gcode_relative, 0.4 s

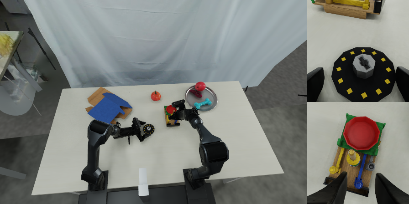R 364 -210 133, 47 12 -88, 27 -96 1, 34. L 321 -3 12, 32 -82 -47, -93 -37 1, 90. Camera -149 -11 1054, 56 -4 -83, -3 -100 3

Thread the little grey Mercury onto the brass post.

T1 G91 G1 X5.6 Y-20.3 Z-1.0 A-0.4 B0.6 C22.3 S33.8
T2 G91 G1 X0.0 Y0.0 Z0.0 A0.0 B0.0 C0.0 S90.0
